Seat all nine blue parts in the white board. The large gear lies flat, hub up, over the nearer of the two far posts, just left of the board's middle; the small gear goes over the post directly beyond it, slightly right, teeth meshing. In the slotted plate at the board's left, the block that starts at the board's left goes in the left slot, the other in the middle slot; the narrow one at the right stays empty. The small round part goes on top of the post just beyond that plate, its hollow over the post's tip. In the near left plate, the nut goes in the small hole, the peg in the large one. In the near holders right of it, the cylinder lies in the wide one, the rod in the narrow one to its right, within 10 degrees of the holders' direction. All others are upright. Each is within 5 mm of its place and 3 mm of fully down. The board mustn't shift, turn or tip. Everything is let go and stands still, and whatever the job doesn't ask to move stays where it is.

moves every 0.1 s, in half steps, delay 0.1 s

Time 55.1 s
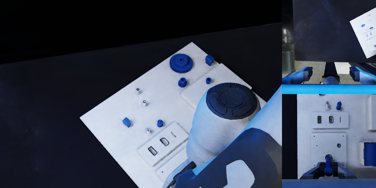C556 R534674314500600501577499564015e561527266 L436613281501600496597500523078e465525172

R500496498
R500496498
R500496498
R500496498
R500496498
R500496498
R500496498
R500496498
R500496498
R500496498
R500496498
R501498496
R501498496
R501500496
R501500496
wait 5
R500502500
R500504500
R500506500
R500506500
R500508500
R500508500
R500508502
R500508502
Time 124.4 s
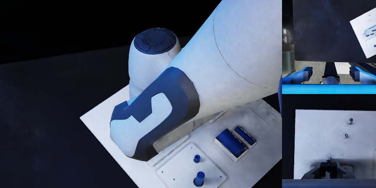C556 R508678345499600500574501567012e550541282 L436613281501600496597500523078e465525172

R495500505
R495500505
R497502505
R501502504
R503502503
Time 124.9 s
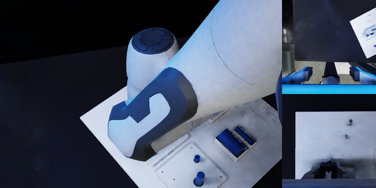C556 R507678345499600500576501565012e550541282 L436613281501600496597500523078e465525172

R504502501
hold
hold
hold
hold
R502500499
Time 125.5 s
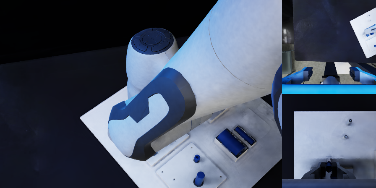C556 R507679345500600500576500565012e549541282 L436613281501600496597500523078e465525172

R502504499
R502504499
R500506498
R500506500
R500506500
R500504500
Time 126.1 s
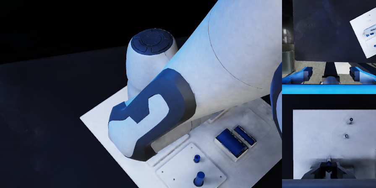C556 R508679345500600500576500565012e549541282 L436613281501600496597500523078e465525172

hold
hold
R500502502
hold
R500504502
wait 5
R500502502
hold
hold
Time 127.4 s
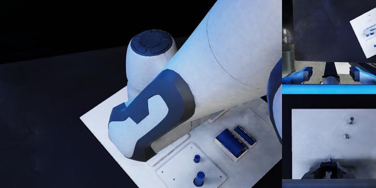C556 R508680345500600500576500565012e549542283 L436613281501600496597500523078e465525172

hold
R500502500
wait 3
R500502500
hold
hold
R500502500
R500504500
R500504500
R500506500
R500506500
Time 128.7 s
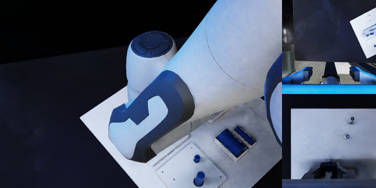C556 R508681345500600500576500565012e549543283 L436613281501600496597500523078e465525172

R500506500
R500504500
R500504500
R500502498
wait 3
R500502498500500500514
R500502498500500500511
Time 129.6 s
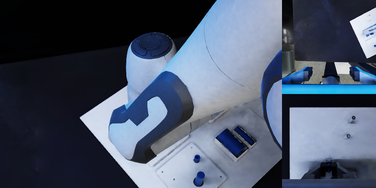C556 R508682345500600500576500565012e548543284 L436613281501600496597500523078e465525172

R500502498500500500510
hold
hold
R500494502
R500494502
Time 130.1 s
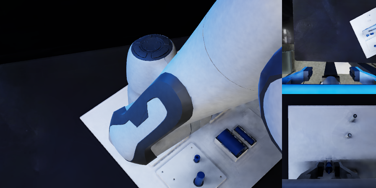C556 R508682345500600500576500565021e548543284 L436613281501600496597500523078e465525172

R500494502
R500496500
R500496500
R500496500
R500496500
R500496500
R502496499
R502496499
R502496499
hold
hold
R503500497
R503500497
R503500497
R501500496
R501500496
R501500496
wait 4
R500490500
R500484500
R501466502
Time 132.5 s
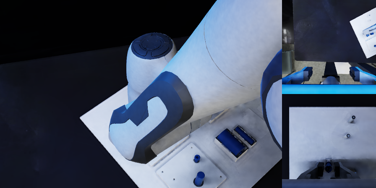C556 R508682345500600500576500565021e548543284 L436613281501600496597500523078e465525172

R502454507
R514456533
R527462558
R528478554
R532492570
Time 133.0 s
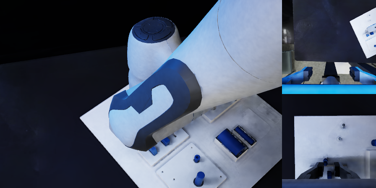C556 R509674349501600501577499564021e551540281 L436613281501600496597500523078e465525172

R531504580
R530508586
R529514596500494502529
R530522602500494502529
R528526602500494502516
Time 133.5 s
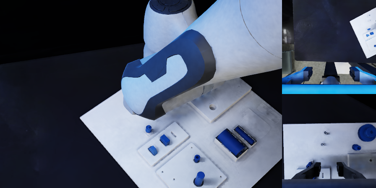C556 R517671361501600501577498563042e555541284 L436613281501600496597500523078e465525172

R529528606
R528528608
R525526603
R527526606497496503500
R526526601497496503500
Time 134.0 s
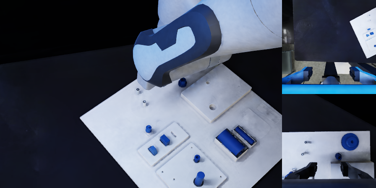C556 R523671375501600502577498563050e557546290 L436613281501600496597500523078e465525172

R519528587497496503500
R515530580499494504500
R510532568499494504500
R507532562499494504500
R505532553499494504500
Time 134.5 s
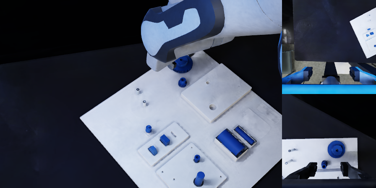C556 R528671388502600501578498563050e558552296 L436613281501600496597500523078e465525172

R505534545499494504500
R503536538497496503500
R504538534497496505500
R502538533499496506500
R500536531499494506500
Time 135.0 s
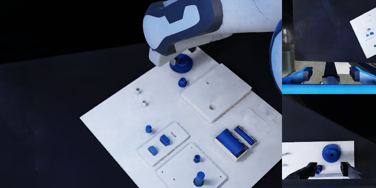C556 R530673393502600501577498563050e559556299 L436613281501600496597500523078e465525172

R498538524499494506500
R497538520499496506500
R496534517499496506500
R496530517499496506500
R496526517499496506500
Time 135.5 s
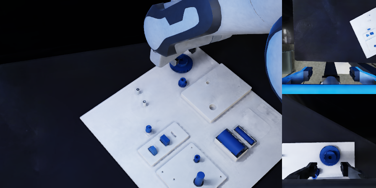C556 R531676395502600501577498563050e559558301 L436613281501600496597500523078e465525172

R496524517500496506500
R496522517499496506500
R496522516499496506500
R497522514499496506500
R496516509
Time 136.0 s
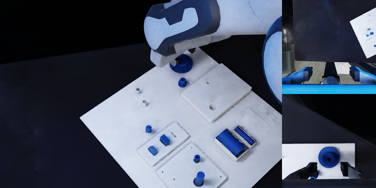C556 R531677396502600501576498564050e559560302 L436613281501600496597500523078e465525172

R495510505
R493502502
R496496501
R497494497
R501494496
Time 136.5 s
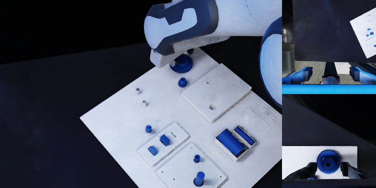C556 R530679397500600500576500565050e559562303 L436613281501600496597500523078e465525172

R501496496
R503496495
R503496495
R503496495
R501496494
R501496494
R501496494
R501496494
R501496496
R501498496
R501498496
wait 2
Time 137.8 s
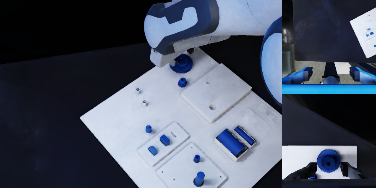C556 R530679397500600500576500565050e559562303 L436613281501600496597500523078e465525172

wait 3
R500506502
R500510500
R500516500
R500518502
R499520504
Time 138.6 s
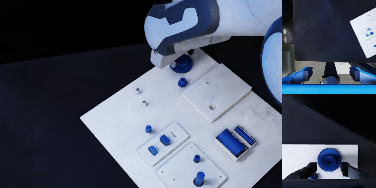C556 R530679396500600499576500565050e559562303 L436613281501600496597500523078e465525172

R499522506
R498522508
R498522510
R497520512
R497518512
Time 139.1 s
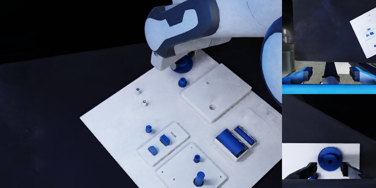C556 R531680395500600499576501565050e559562303 L436613281501600496597500523078e465525172

R497518514
R497518514
R497516514
R497512512
R497506512
R498502510
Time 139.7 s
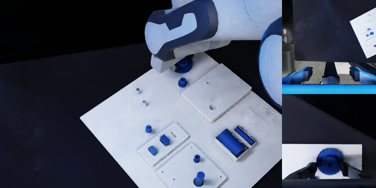C556 R530682396500600500576500565050e559563304 L436613281501600496597500523078e465525172

R499498506
hold
hold
hold
hold
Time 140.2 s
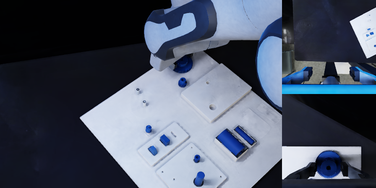C556 R530682397499600500576500565050e559564304 L436613281501600496597500523078e465525172

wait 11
R500500498500502498460
R500500498500502498460
R500498498500502498466
R500498498500502498468
R500498498500502498468
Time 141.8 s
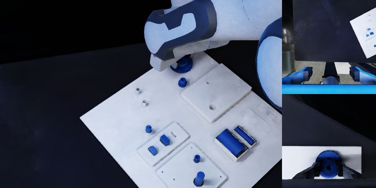C556 R530682397500600500576500565032e559564304 L436613281501600496597500523078e465525172

R500498498500502498468
R500488498
R500480498
R498458493
R495436486
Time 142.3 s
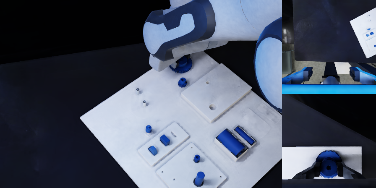C556 R529682397500600501576500565032e558563303 L436613281501600496597500523078e465525172

R482430465
R467430444
R466446440
R460464428
R458478421
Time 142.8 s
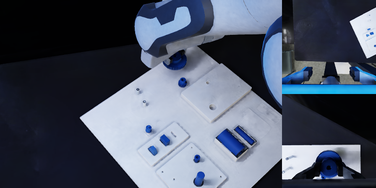C556 R524673391500600501577500564032e557556299 L436613281501600496597500523078e465525172

R455486418
R468490440
R464490439
R462488439
R460488438505500503490
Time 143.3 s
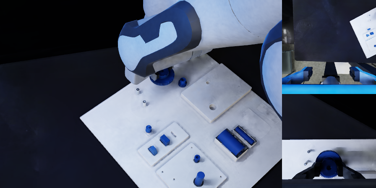C556 R516672379502600498576500564032e553551294 L436613281501600496597500523078e465525172

R457488440505498503490
R462490445505498503490
R468490455
R476490465
R484496475
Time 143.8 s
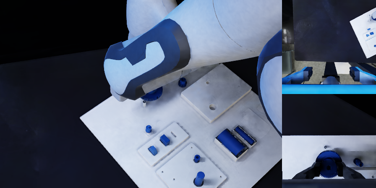C556 R508673368502600499576499565032e550547289 L436613281501600496597500523078e465525172

R487502484
R488504489
R490506491
R489504495
R490508499
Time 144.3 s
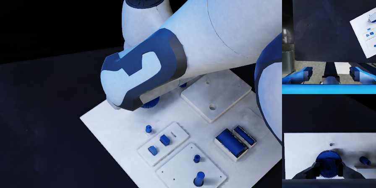C556 R506674364502600499576499565032e549546288 L436613281501600496597500523078e465525172

R491512502
R493512504
R492510506
R492508508
R491508510
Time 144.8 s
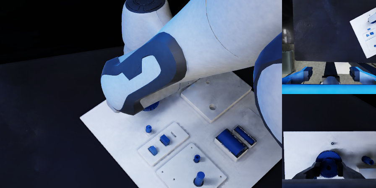C556 R506675363502600499576499565032e549546288 L436613281501600496597500523078e465525172

R489506510
R492506508
R494504507
R499502506
R500500506
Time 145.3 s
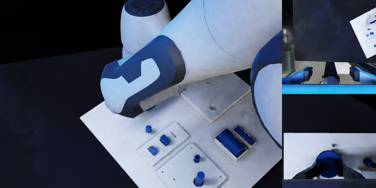C556 R505676363501600501576499565032e549547288 L436613281501600496597500523078e465525172

R501500504
R499500504
hold
hold
hold
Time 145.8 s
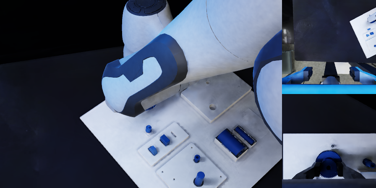C556 R505676364500600501576499565032e549547289 L436613281501600496597500523078e465525172

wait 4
R500500500
R500504500
R500504500
R500506498
R500504500
R500504500
hold
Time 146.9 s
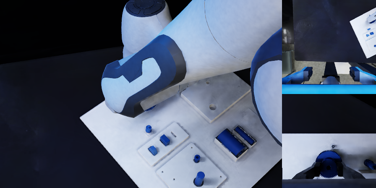C556 R505677364500600501576499565032e549548289 L436613281501600496597500523078e465525172

hold
hold
hold
R500502500
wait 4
R500502500
hold
hold
hold
R500502500
hold
hold
hold
R500502500
hold
hold
R500502502
R501502502
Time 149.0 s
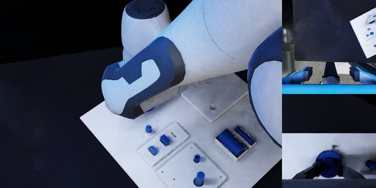C556 R505678364500600501576499565032e549549290 L436613281501600496597500523078e465525172

hold
R501502502
R502506500
R500508500
R500510500
R500510500
R500510500
R500510500
R500510500
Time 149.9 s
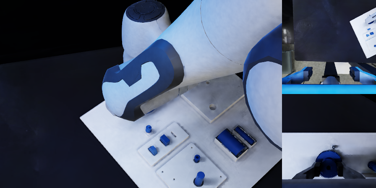C556 R505680364500600501576499565032e548550290 L436613281501600496597500523078e465525172

R500510502
R500510502
R500510502
R500508500
R500506500
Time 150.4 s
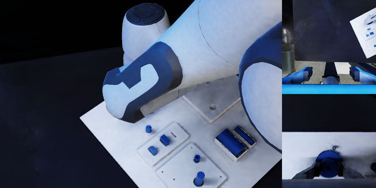C556 R505682364500600501576499565032e548551291 L436613281501600496597500523078e465525172

R500504500
hold
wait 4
R500500500500500500514
R500502500500500500510
R500502500500500500510
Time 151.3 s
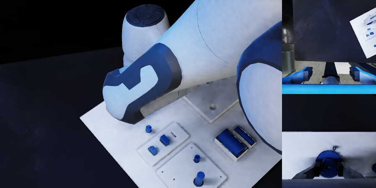C556 R505682364500600501576499565036e548551291 L436613281501600496597500523078e465525172

hold
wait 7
R500490500
R500480500
R511466507
R520450509
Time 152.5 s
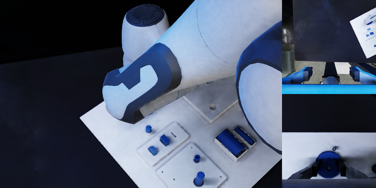C556 R505682365500600501576499565042e548551291 L436613281501600496597500523078e465525172

R546450522
R568452532
R571462528
R586470536
R582478533494498500500
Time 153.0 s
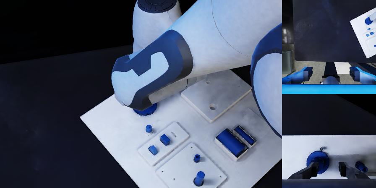C556 R512678371500600504577498564042e551550291 L436613281501600496597500523078e465525172

R566482525492496500500
R558484523492496500490
R547488520494496500490
R539490516494496500500
R531494510494496500500
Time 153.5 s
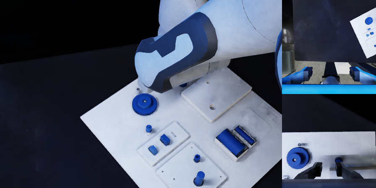C556 R524676378501600503577497563029e556549294 L436613281501600496597500523078e465525172

R527500509494496500500
R523502508493496502500
R521506507493496502500
R519506507493496502500
R516506504493496502500
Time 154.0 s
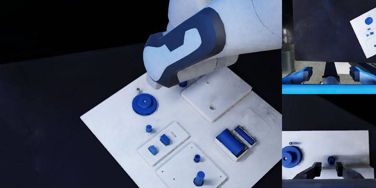C556 R528676380501600504577497563031e558550295 L436613281501600496597500523078e465525172

R510508501493496502500
R505512497493496502500
R503510497493496502500
R501508496493496502500
R500502498495498503500
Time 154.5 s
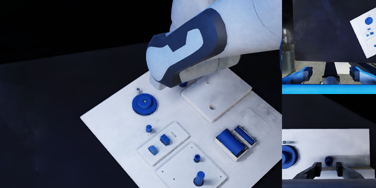C556 R530678381501600503577497564031e559551296 L436613281501600496597500523078e465525172

R500500498495498503500
R500498498495498503500
R500498498495498503500
R501498496495498503500
hold
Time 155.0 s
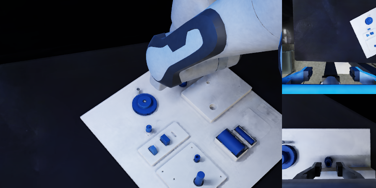C556 R530679381501600502577498564031e559552296 L436613281501600496597500523078e465525172

R499498498
R497498497
hold
hold
hold
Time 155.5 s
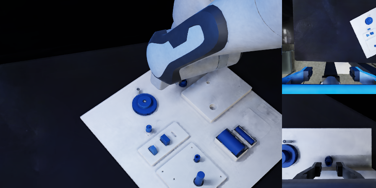C556 R530679381500600501576500565031e559552296 L436613281501600496597500523078e465525172

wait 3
R502504500
R502508500
R502514500
R502518500
R502518500
R500518502
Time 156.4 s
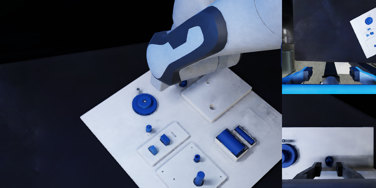C556 R530680380500600500576500564031e559552297 L436613281501600496597500523078e465525172

R499516504
R499514506
R498510508
R498508508
R498506508
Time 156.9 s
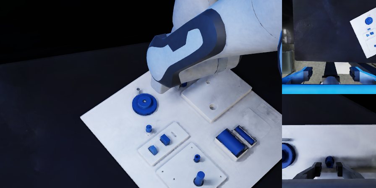C556 R530682379500600499576501564031e559553297 L436613281501600496597500523078e465525172

R498504508
R498504508
R499504506
R499504504
R500504502
hold
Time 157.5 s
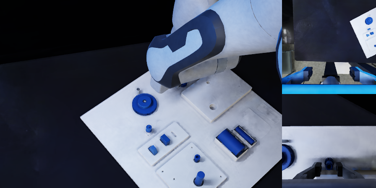C556 R530682380500600500576500564031e559554298 L436613281501600496597500523078e465525172

hold
hold
hold
hold
R502498500500500498469
R502498500500500498469
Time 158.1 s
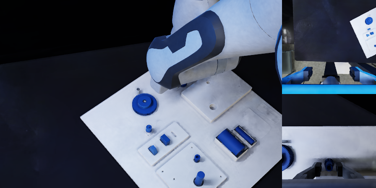C556 R530682380500600501576500564023e559554298 L436613281501600496597500523078e465525172

R502498500500500498484
R502500499500500498486
R502500499500500498486
R502500499500500498486
R500490498
R500480498
R493458496
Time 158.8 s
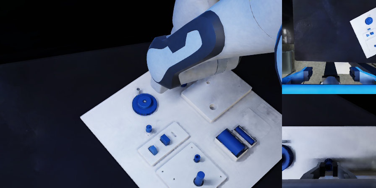C556 R530682381500600501576500564014e559554298 L436613281501600496597500523078e465525172

R487436495500498500490
R460428486
R441430473496496499490
R438446468494498499490
R427464461494500499490
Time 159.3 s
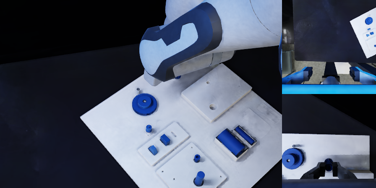C556 R524674381499600503574499567014e557550295 L436613281501600496597500523078e465525172

R421480461
R426488465494502499490
R430492468
R438494476495502497490
R449496481
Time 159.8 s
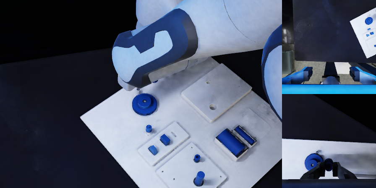C556 R510672376499600502573499569014e552549292 L436613281501600496597500523078e465525172

R460498486
R471508491
R479514495
R483518496497502497490
R484520498
